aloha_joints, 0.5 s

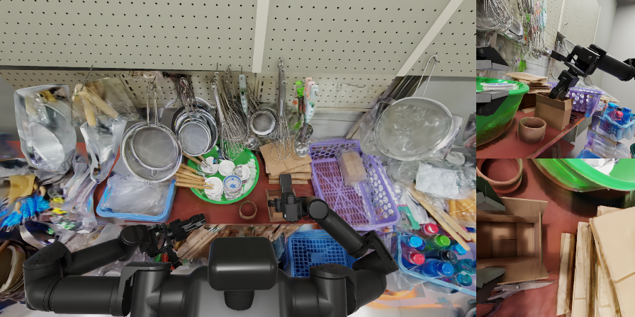R joints -23 -51 34 -125 -120 47 -80, 381 -182 109, 42 4 -91, 10 -100 0, 72. L joints -14 92 -65 -128 -39 -13 38, 270 155 188, 48 -88 -3, -16 -5 -99, 27. Camera 7 10 1172, 49 0 -87, 2 -100 1
[-0.250, 1.609, -1.130, -2.234, -0.676, -0.232, 0.668, 0.25, -0.406, -0.891, 0.597, -2.173, -2.102, 0.822, -1.402, 0.68]

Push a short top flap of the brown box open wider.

[-0.250, 1.609, -1.130, -2.234, -0.676, -0.232, 0.668, 0.24, -0.325, -1.062, 0.612, -2.384, -2.126, 0.673, -1.389, 0.37]
